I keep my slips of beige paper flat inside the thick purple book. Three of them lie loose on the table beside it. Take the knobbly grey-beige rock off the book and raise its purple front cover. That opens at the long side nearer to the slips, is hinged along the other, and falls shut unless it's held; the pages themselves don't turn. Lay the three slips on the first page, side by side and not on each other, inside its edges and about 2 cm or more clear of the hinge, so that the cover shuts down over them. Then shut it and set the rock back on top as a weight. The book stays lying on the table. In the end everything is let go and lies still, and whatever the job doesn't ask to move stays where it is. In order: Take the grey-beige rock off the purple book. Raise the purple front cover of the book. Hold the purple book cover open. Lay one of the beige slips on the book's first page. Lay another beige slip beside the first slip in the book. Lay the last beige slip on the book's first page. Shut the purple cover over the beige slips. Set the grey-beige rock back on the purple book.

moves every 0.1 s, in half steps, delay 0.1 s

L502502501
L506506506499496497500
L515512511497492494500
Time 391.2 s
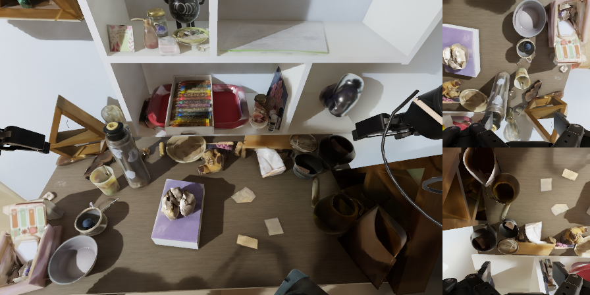C550 R585587331498587549400501494088 L405591321497588547400500494087

L526520519494486490500
L538530526492482486500
L550540533489476482500
L563548538488470480500
L575558542486464476500
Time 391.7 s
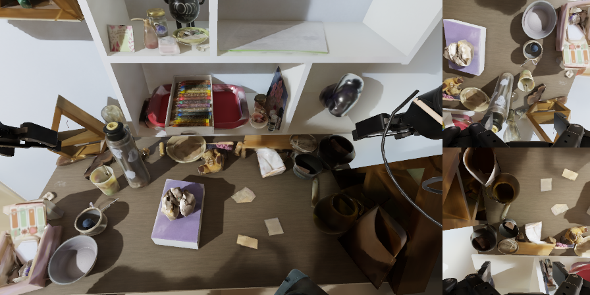C550 R585587331498587549400501494088 L409595325499590544401506485087

L585566545484460475500
L594574546482454474500
L601582545481450473500
L607588542478446474500
L615594537476442473500
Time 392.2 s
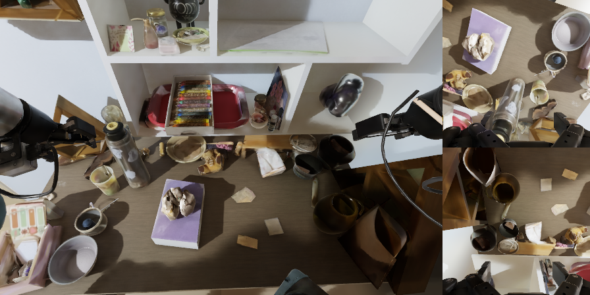C550 R585587331498587549400501494088 L424607332503594535411518459087

L618600532475440475500
L620604527474438476500
L623606521472436480500
L623608514473434483500
L622610507472434484500
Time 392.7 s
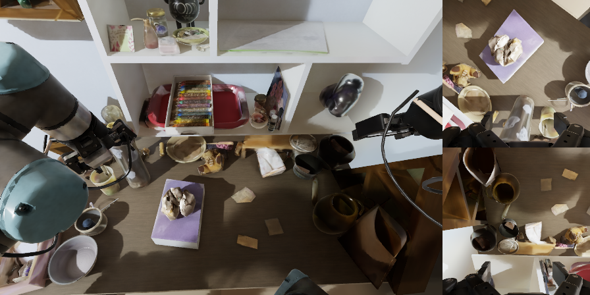C550 R585587331498587549400501494088 L442622336505597523431520430087

L620610499475434488500
L617608492475434491500
L613606488476436493500
L606602484477438496500
L599598480479442497500
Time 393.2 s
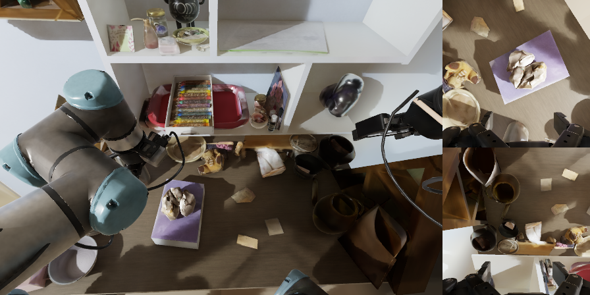C550 R585587331498587549400501494088 L460638335504599512460512409087

L589592477479446500500
L581586474481450501500
L572576474485454503500
L562568475486460504500
L551556478489466503500
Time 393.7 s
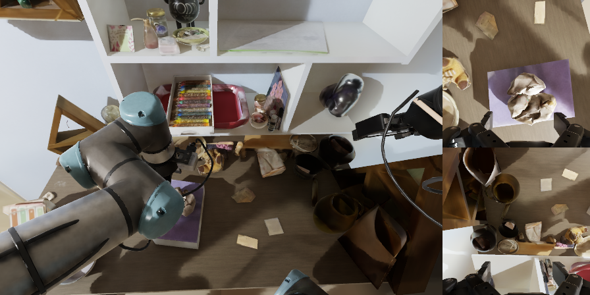C550 R585587331498587549400501494088 L471650332501600503484503401087

L540546481492472502500
L528534486495480502500
L517522491496488503500
L510512494497492501500
L506506497
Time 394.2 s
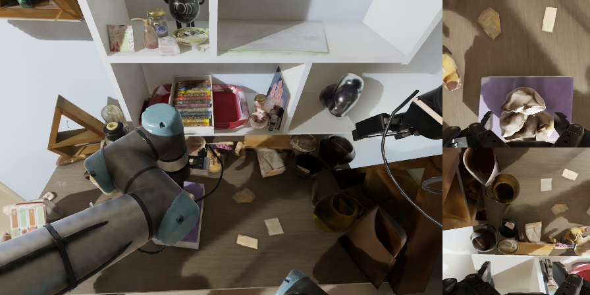C550 R585587331498587549400501494088 L475655330500600500494500400087

L504504497
hold
hold
hold
hold
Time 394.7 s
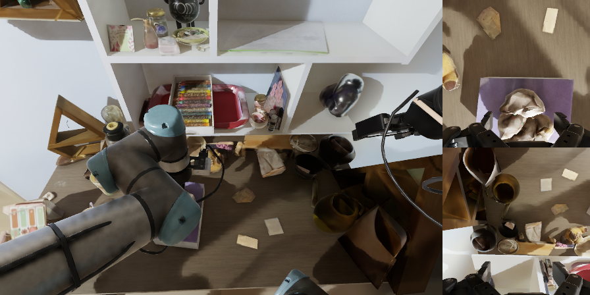C550 R585587331498587549400501494088 L476656330500600500495500400087

hold
L500510500
L500518500
L501522498
L501526498
L498528499
L498528499
L498528499
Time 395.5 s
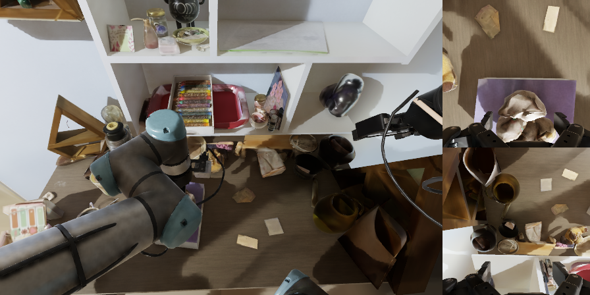C550 R585587331498587549400501494088 L476659329500600500495500400087

L498526499
L500524500
L500522500
L500520500
L500518500
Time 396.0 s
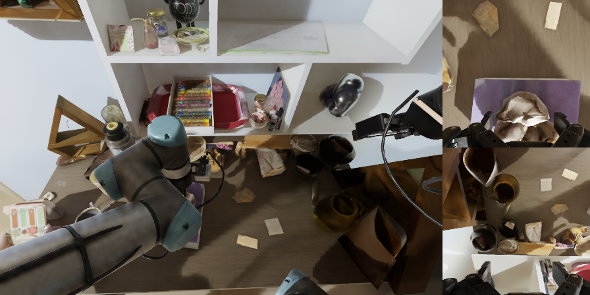C550 R585587331498587549400501494088 L476663329500600500495500400087

L500516500
L500514500
L498512499
L498510499
L498510499
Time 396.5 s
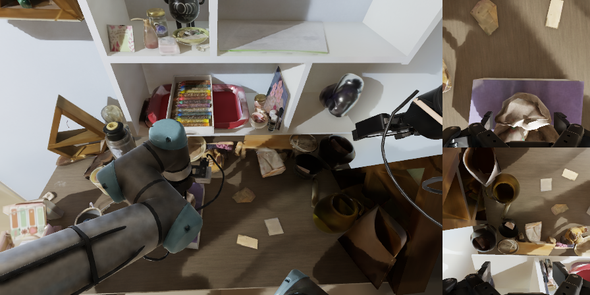C550 R585587331498587549400501494088 L476665329500600500495500400087

L499510502
L499510502
L499508502
L500508500
L498508499
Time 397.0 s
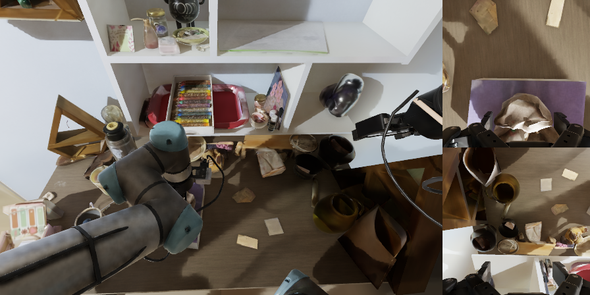C550 R585587331498587549400501494088 L476666329500600500495500400087

L498508499
L498508499
L498508499
L499508502
L499508502
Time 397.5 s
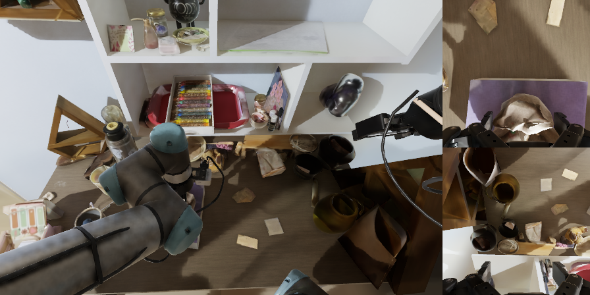C550 R585587331498587549400501494088 L476668329500600500495500400087

L499506502
hold
hold
hold
L498498499500500500460
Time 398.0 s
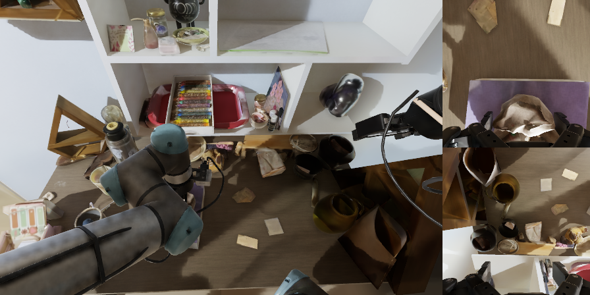C550 R585587331498587549400501494088 L476668329500600500495500400087

L498494499500500500460
L498492499500500500460
L500492500
L500482500500500500460
L502474501500500500460
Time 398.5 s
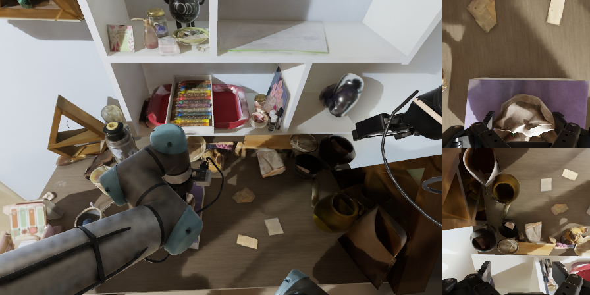C550 R585587331498587549400501494088 L475668329500600499495499400083

L502476501500500500460
L502480501
L502486501
L502490501
L502494501
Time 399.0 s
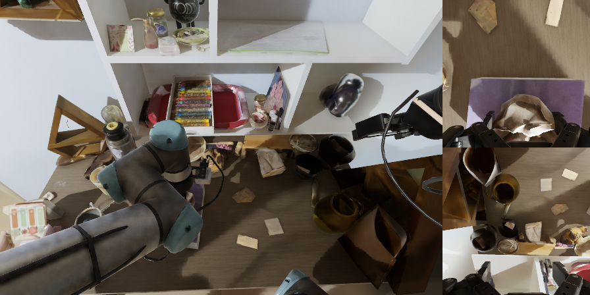C550 R585587331498587549400501494088 L476665329500600499495499400083

L502496501
hold
hold
L443500491
L325498456
L218506410
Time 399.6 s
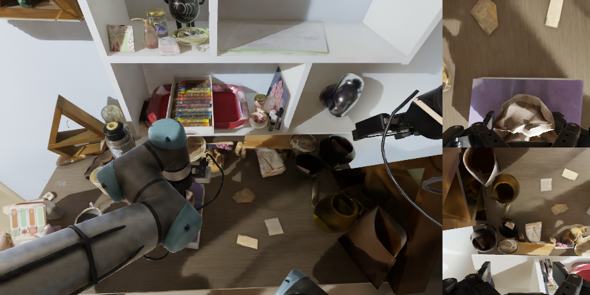C550 R585587331498587549400501494088 L468664328500600500495500400083

L243508415
L307510428
L342516427
L399514447
L429510462
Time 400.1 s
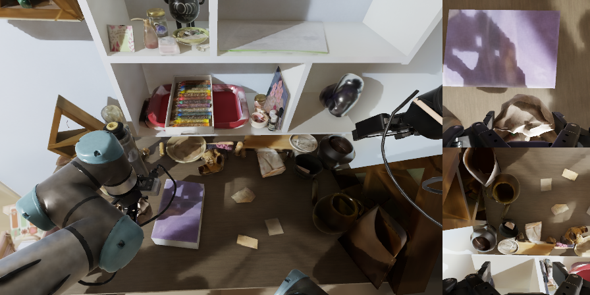C550 R585587331498587549400501494088 L439665318500600500495500400083

L460508477
L479506488
L490504494
L493504496
L497502498
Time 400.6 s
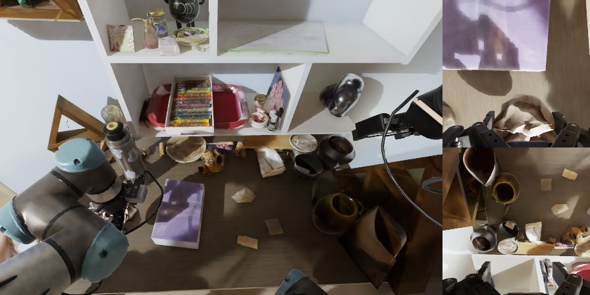C550 R585587331498587549400501494088 L435666315500600500495500400083

hold
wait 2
L503524504
L504576505
L503624504
L501634498
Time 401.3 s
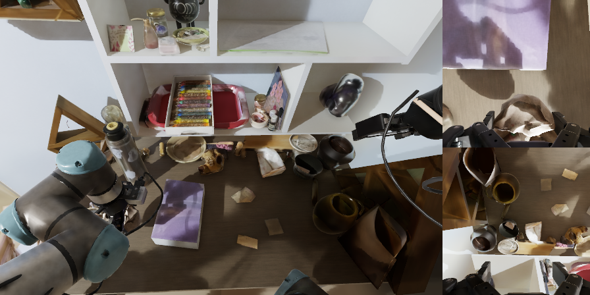C550 R585587331498587549400501494088 L435673315500600499495499400083

L499606497
L498570495
L499538497
L501518498
L500508500
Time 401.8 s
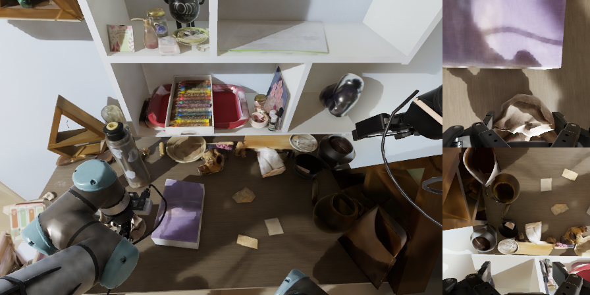C550 R585587331498587549400501494088 L434684315500600499495499400083

L502504501
hold
L502500501500500500514
L502500501500500500505
L500500500500500500505
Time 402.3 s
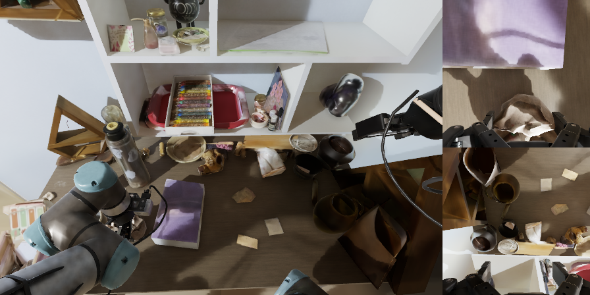C550 R585587331498587549400501494088 L434684315500600499495499400083

L500500500500500500505
L500488500
L500476500
L500464500
L500456500
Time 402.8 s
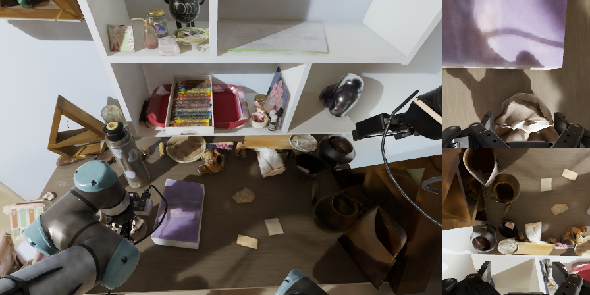C550 R585587331498587549400501494088 L434682315500600499495499400087

L500458500
L500456500
L500456500
L500452500
L498452499
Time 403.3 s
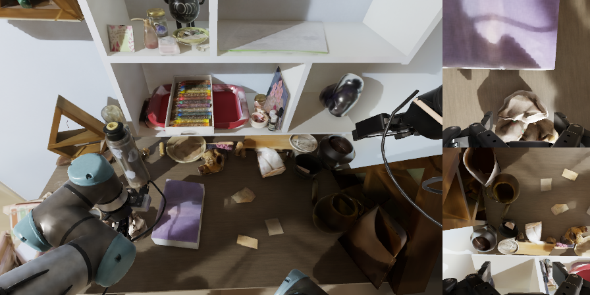C550 R585587331498587549400501494088 L435676315500600499495499400087

L498456499
L498468499
L498480499
L500488500
L500494500
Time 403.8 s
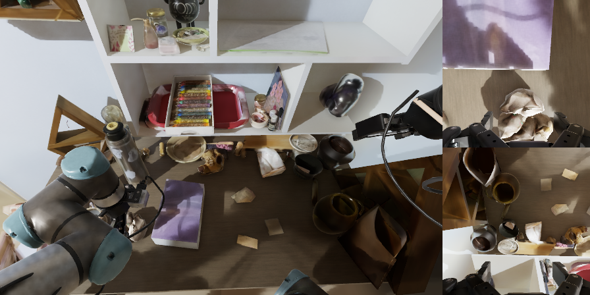C550 R585587331498587549400501494088 L434671315500600499495499400087

hold
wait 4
L530498512502500497500
L614496539503500490500
L724496562503500479500
L709496556502500480500
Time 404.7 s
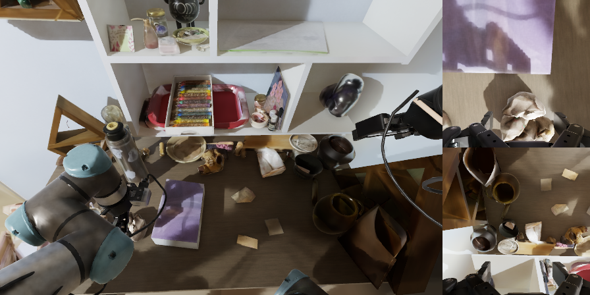C550 R585587331498587549400501494088 L446670319503600501495501400087

L783502552500502475500
L719504531499502481500
L753508516497502480500
L726510503496502482500
L671508498496502486500
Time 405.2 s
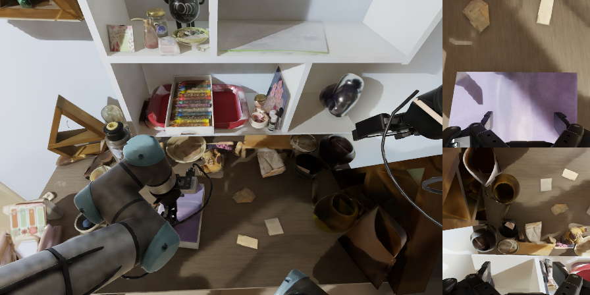C550 R585587331498587549400501494088 L479671324513599501495501400087

L615508496496500491500
L565506495
L531504497
L515502497
L508502498
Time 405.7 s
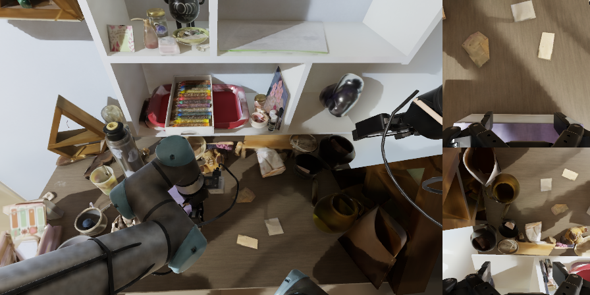C550 R585587331498587549400501494088 L492671324517599499495500400087

L503502499
hold
hold
hold
hold
L500504500500500500460
